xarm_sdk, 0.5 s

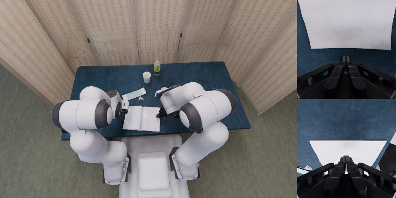R 308 -81 60, 6 56 -83, -99 10 0, 1. L 339 220 49, -1 0 -100, -99 11 1, 1. Camera -169 -1 1174, 50 -1 -87, -5 -100 -2
right.set_servo_cartesian([308.1, -80.6, 60.0, 179.7, 34.1, -96.1])
right.set_gripper_position(12)
left.set_servo_cartesian([338.6, 219.7, 49.0, 179.6, -0.3, -96.1])
left.set_gripper_position(15)

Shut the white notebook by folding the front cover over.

right.set_servo_cartesian([310.5, -77.4, 41.7, 180.0, 35.0, -96.1])
right.set_gripper_position(1)
left.set_servo_cartesian([340.7, 219.1, 32.6, 179.8, -0.2, -96.1])
left.set_gripper_position(1)
